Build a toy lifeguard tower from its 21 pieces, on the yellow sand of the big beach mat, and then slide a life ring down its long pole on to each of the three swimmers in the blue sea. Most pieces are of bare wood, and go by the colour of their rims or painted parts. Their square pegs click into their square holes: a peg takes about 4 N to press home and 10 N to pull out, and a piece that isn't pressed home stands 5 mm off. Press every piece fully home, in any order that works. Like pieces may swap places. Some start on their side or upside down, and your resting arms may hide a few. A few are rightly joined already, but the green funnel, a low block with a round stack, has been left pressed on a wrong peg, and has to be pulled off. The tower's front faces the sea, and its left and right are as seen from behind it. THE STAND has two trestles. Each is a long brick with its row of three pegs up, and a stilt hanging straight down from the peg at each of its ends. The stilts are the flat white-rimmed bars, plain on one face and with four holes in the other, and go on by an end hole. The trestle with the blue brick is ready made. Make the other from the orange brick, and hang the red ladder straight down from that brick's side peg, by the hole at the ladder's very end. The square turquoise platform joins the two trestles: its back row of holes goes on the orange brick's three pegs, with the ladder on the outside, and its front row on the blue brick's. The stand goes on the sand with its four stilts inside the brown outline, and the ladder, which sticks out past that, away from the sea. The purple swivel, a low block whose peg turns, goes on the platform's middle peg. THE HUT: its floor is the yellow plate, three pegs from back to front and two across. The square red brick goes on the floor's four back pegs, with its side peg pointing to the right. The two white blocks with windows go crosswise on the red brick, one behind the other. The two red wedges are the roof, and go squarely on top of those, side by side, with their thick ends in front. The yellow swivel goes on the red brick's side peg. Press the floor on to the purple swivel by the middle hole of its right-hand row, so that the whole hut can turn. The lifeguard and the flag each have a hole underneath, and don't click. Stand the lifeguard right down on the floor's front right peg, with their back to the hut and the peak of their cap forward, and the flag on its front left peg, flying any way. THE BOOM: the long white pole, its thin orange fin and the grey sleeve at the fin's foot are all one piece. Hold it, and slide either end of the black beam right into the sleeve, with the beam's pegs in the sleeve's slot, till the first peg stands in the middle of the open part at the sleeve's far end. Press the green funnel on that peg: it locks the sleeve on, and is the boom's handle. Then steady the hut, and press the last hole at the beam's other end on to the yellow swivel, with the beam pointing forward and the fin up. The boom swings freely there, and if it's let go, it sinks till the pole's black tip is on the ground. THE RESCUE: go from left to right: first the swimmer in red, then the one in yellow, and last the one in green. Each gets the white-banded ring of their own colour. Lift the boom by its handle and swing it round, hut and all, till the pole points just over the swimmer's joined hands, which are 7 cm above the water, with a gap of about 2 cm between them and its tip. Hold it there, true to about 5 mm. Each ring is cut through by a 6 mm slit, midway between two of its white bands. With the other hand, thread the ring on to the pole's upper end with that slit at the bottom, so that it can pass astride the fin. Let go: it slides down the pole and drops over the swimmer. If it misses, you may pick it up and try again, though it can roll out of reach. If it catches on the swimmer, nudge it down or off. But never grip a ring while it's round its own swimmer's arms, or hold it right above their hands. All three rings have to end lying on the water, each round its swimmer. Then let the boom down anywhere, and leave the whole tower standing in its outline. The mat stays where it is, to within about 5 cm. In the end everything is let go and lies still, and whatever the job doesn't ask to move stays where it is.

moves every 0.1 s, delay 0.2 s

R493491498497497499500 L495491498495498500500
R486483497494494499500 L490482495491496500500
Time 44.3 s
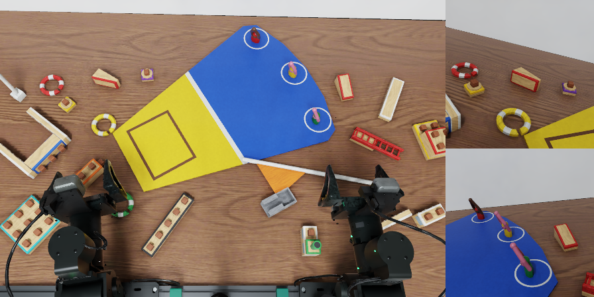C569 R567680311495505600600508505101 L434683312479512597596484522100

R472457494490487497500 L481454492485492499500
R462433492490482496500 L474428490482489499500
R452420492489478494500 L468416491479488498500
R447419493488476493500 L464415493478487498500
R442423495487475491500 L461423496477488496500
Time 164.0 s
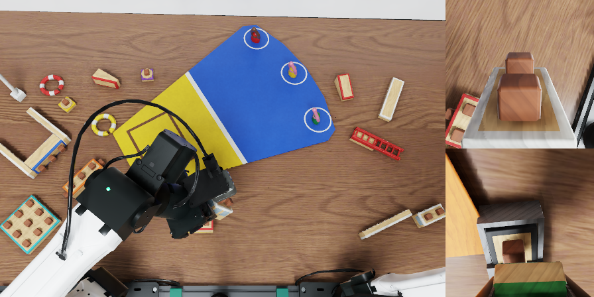C569 R659713267511597480597494525031 L498677287553584506539482410031

R499501498
R498501498
R498501498
R498501498
R498501498
R499501498
R499500499
hold
R498502500
R498503500500500501490
R497505500
R498505501500500502490
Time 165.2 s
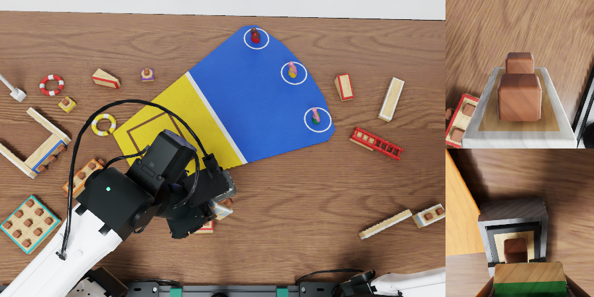C569 R658713267511597478597495525031 L498677287553584506539482410031

R499505501
R500503501
hold
hold
hold
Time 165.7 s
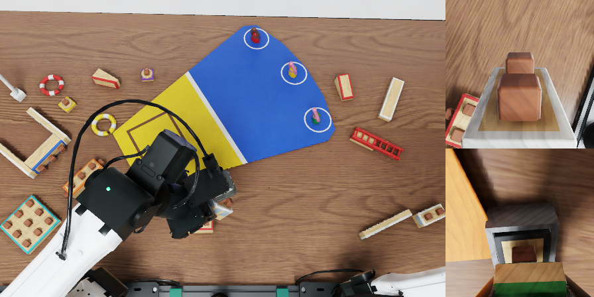C569 R658715266509597478597497525031 L498677287553584506539482410031

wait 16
R500501501500499501490
R500502502
R500502502
R499501501
hold
hold
hold
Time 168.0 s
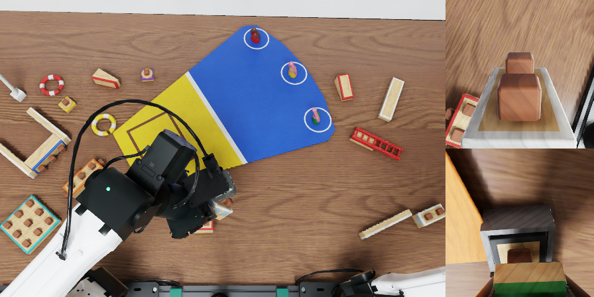C569 R658715267509597478597497526031 L498677287553584506539482410031

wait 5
R498501501501500501490
R497502501
R497502501
R497502500
R497502499
R497501499
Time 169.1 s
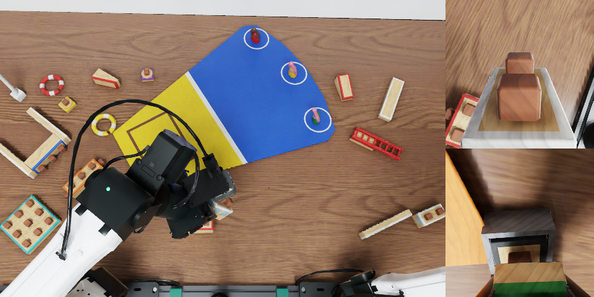C569 R658715267509597479596497526031 L498677287553584506539482410031

R497501499
R497501499
R498501499
R498501499
R498501499
R498501499
R498501499
R498501499
R498501499
R498501499
R498501499
R498501499
R498501499
R498501499
R498501500
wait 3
R499504500499500502508
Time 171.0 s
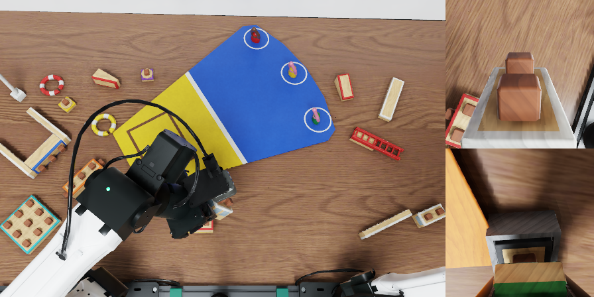C569 R657716267508597478597498526031 L498677287553584506539482410031

R497509499499500503500
R497513499498500504500
R495517499498500505500
R493520499499500506500
R491521499500500507500
R487524500500500509500
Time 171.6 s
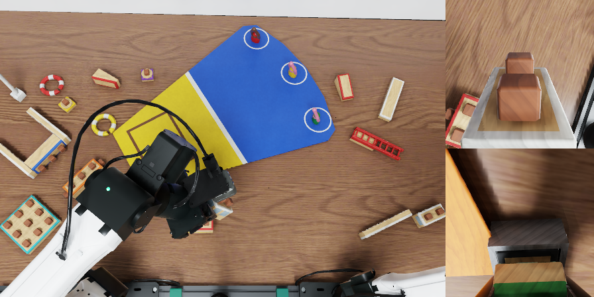C569 R657718267506597477597500526031 L498677287553584506539482410031

R484529500501500511500
R485526500501500510500
R485525500501500510500
R485525500501500510500
R485525500501500510500
R489519500501500507500
R493513500501500505500
R493514500501500505500
R493514500501500505500
R493514500501500505500
R493514500501500505500
R493514500501500505500
R493514500501500505500
R493514500501500505500
R493514500501500505500
R492513500501500504500
R491513501500500503500
R486519501501500505500
R481525501501500508500
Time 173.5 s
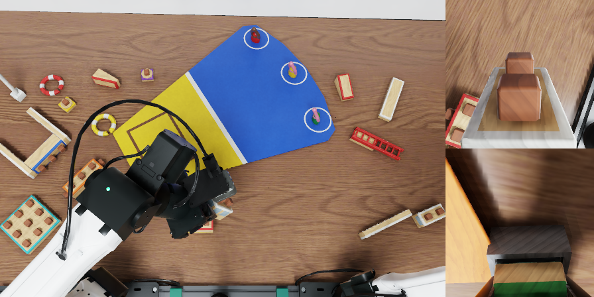C569 R657719267505597477597501526031 L498677287553584506539482410031

R481525500500500508500
R482525500500500509500
R482525500500500509500
R482525500500500509500
R487519500499500507500
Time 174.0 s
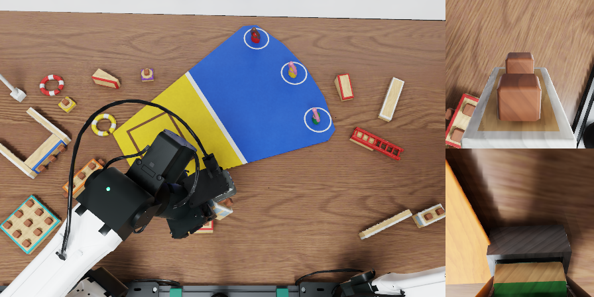C569 R657719267507597478597499526031 L498677287553584506539482410031

R491514500499500504500
R491514500499500504500
R491514500499500505500
R491514500499500505500
R491514500499500504500
R491514500499500504500
R491514500499500505500
R491514500499500505500
R491514500499500504500
R493510497499501504490
R495506495499501503490
R497503495499501502516
R499500497500501501516
R499501497500501501511
R499500497
R499496501500500500500
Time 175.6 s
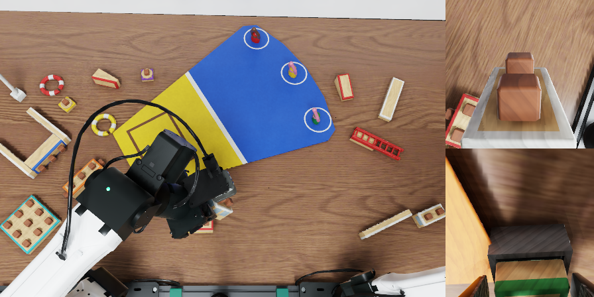C569 R657719266507597478597499526045 L498677287553584506539482410031

R497491505
R497481507
R500470510
R505465513502499496500
R511464516503500492500
